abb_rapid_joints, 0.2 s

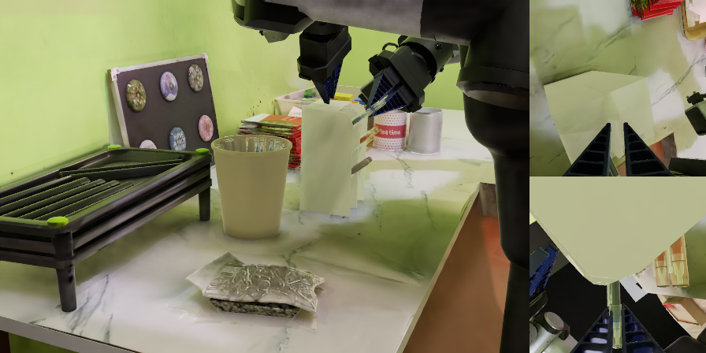R joints 19 -85 -15 -123 -147 51 -51, 283 -173 184, 27 85 -45, -59 -23 -78, 10. L joints -105 31 -65 -90 91 67 9, 364 -173 203, 18 -50 -85, -13 -87 48, 15. Camera -77 886 383, 45 -85 -28, -88 -47 1
T_ROB_R: MoveAbsJ [18.7,-85.0,-14.7,-122.7,-146.6,51.3,-51.2], vmax, fine, tool0;
T_ROB_R: g_MoveTo 9.9;
T_ROB_L: MoveAbsJ [-104.6,31.3,-64.6,-89.9,90.9,66.7,8.6], vmax, fine, tool0;
T_ROB_L: g_MoveTo 14.8;

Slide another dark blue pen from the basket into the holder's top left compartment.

T_ROB_R: MoveAbsJ [18.6,-85.1,-14.6,-122.6,-146.6,51.4,-51.1], vmax, fine, tool0;
T_ROB_R: g_MoveTo 23.1;
T_ROB_L: MoveAbsJ [-104.5,31.1,-64.8,-89.7,91.1,66.9,8.8], vmax, fine, tool0;
T_ROB_L: g_MoveTo 14.1;
